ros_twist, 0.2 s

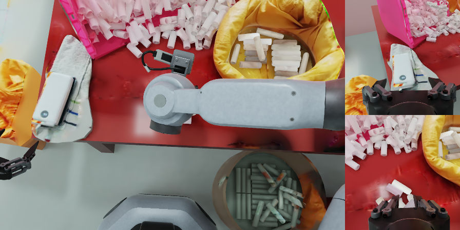R 467 -65 105, 41 -10 -91, -17 -99 4, 32. L 306 329 146, 79 -21 -57, -27 -96 -3, 90. Camera 176 -51 907, 26 1 -97, 5 -100 0

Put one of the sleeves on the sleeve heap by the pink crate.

right_twist: {linear: {x: -0.238, y: 0.138, z: 0.012}, angular: {x: 0.14, y: 0.22, z: -0.32}}
right_gripper: {position: 0.032}
left_twist: {linear: {x: 0.000, y: 0.000, z: 0.000}, angular: {x: 0.00, y: 0.00, z: 0.00}}
left_gripper: {position: 0.090}
